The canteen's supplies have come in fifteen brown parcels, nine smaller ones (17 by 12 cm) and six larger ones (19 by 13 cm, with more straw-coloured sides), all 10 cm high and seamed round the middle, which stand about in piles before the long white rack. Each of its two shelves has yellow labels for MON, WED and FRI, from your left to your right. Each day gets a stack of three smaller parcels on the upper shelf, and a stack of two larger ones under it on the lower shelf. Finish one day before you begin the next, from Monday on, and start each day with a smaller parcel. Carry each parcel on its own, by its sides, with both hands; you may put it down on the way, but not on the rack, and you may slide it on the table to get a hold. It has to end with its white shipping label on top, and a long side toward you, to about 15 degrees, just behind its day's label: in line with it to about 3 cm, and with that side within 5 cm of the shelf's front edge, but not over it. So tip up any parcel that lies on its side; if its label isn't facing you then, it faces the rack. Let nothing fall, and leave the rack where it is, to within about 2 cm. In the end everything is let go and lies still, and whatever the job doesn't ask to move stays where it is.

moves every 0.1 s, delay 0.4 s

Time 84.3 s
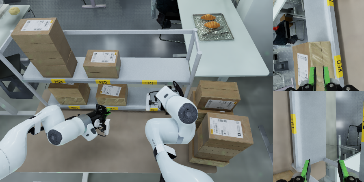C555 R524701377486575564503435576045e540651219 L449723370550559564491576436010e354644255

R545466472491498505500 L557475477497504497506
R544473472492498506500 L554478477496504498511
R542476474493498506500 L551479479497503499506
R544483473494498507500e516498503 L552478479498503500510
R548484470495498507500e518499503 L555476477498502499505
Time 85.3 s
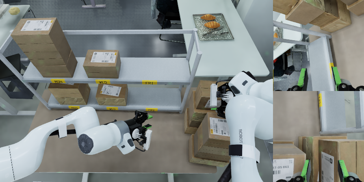C555 R572669346469586541511460591045e549652215 L507696340566557548488571431040e361646266

R552504460500497509500 L556476472503499500500e543522508
R545503465500497508500 L550480476503499499500e543522502
R538503470501497506500e521502503 L544483479504499500500
R525501481501498504500e516503501 L528489490503499500500
R516500488501498502500 L518494495502499500500
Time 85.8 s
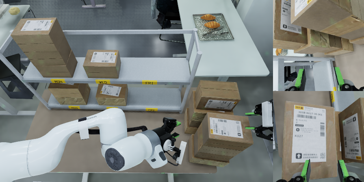C555 R603670321453580536515467593045e557653215 L538681323568555549489573433046e378654276

R505499495 L506498498
L502500499
hold
hold
hold
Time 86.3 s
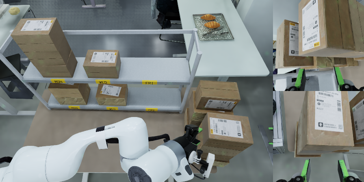C555 R615671311447576536515466593045e563653216 L551676316568552552490576436046e391662275

hold
hold
hold
hold
hold
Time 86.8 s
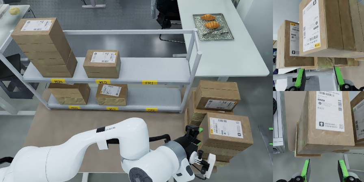C555 R615671311447577536514466593045e563653216 L552676315567552553491577436046e392663275

R499506503 L502506504
R499513505 L503511508
R498531512501501501500 L507524518
R497543515 L509531524500501500500
R493546516 L512535527
R492541515 L513531526
R492527511 L512519517
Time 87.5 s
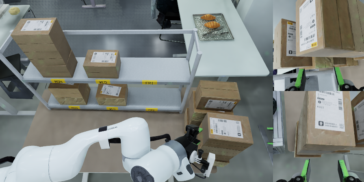C555 R614675313446576536514467593045e563653216 L552680318567553552490576436046e393664276

R492517507 L511510508
R487505503 L514501502
R482502502 L517500500
R484501502e497507487 L516500499
R488501501e499506490 L512499499
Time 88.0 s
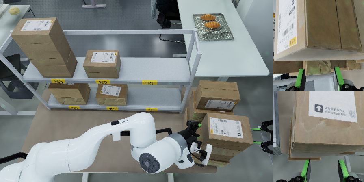C555 R612694320446576536515466593045e561654214 L558696329567553551489576436046e399672282

R488495501 L505494499
R487490502 L502488498
R478482504 L492480500
R470478505 L483475501500500500500
R470483504 L483480500
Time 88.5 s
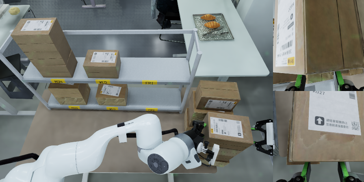C555 R607695321447576538516465592045e560656210 L564696329566553553489576436046e404678281

R476490501 L490488497
R485497500 L499497496
R489498500 L502498497
R491499500 L504498496
R491499500 L504498496
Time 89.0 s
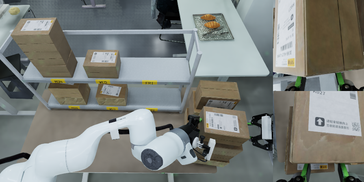C555 R600687324448576537516465593045e558656209 L557687332565554554489577437046e400673281

R491499500 L504498496
R490499500 L504497496
R490499500 L504497496
R490499500 L504497496
R490499500 L504497496
R490499500 L504497496
R491499500 L504497496
R491499500 L504497496
R491499500 L504497496
R485496501 L499494497
R480493503500499500500 L494491499500500499500
R466486507 L479485503500499500500
R456483509 L469481505500499501500
R441478514 L456475509500498501500
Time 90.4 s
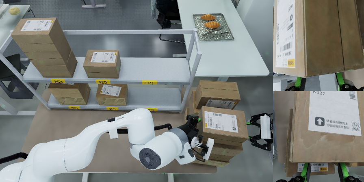C555 R599686324447576537516465593045e558656209 L556687332565554554489576437046e397670281

R435476517499498500500 L450473512500498501500
R432475521 L447473515500497501500
R432476523 L448473516499497501500
R434476525500498501500e505496508 L451474518500497502500
R434476527500497501500e506493513 L452474519500497502500
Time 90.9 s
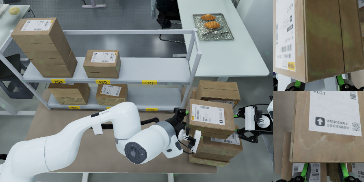C555 R582678330448577537515465593045e555657208 L539679338560556558490577437046e385660279

R434476529499497502500 L453475521500497501500
R435476530499497502500 L453475523500497501500
R435477532499497501500 L454477525500497501500
R435478532500497502500 L455478526500497501500
R436480533500497502500 L456479527500497501500
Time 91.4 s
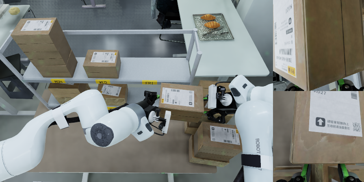C555 R553665344448577536513465593045e555654212 L509665352550559564491577436046e367649271

R436481534499497502500 L457481529500497501500
R436483535499497502500 L457483531500498501500
R436484537499498503500 L457484532500498501500
R437486537500498502500 L458487533500498500500
R437487537 L459488534500498500500
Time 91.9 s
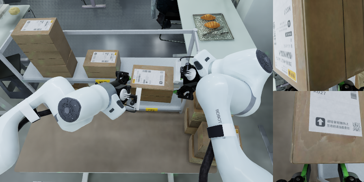C555 R525655363446577535510465593045e553647229 L480654369540561568493576436046e356645263

R438490539500498502500 L459491536500498500500
R438493541 L460493537500498501500
R440496542 L462496538500499501500
R440496542500498501500 L462498540501499500500
R445499538 L466501537501499499500
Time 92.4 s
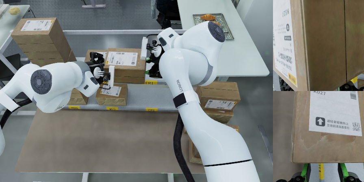C555 R497648385444576533508465593045e548644253 L453648390532563571495576435046e352644263

R450502535 L472504533501499500500
R462504524 L483505523
R469504517500499500500 L490506517500500499500
R478505508 L499507508
R481505505 L503508506
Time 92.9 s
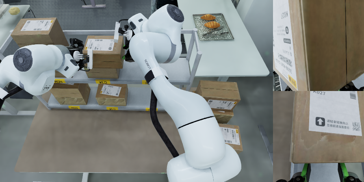C555 R472650409443576532506465594045e540650282 L427649412525563573495576435046e351645268

R486504501 L508505502
R488502498 L510503499
R489500497 L511500497
R489499497 L511499497
R494499497 L506499497
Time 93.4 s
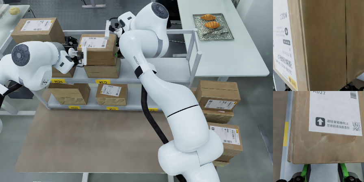C555 R464654417444577531505466594045e534657294 L419654420523564573496576435046e351645271

R498499497 L502499497
R502499496 L498499497
R506499497 L494499498
R507499498 L492499499
R507499499 L492500500
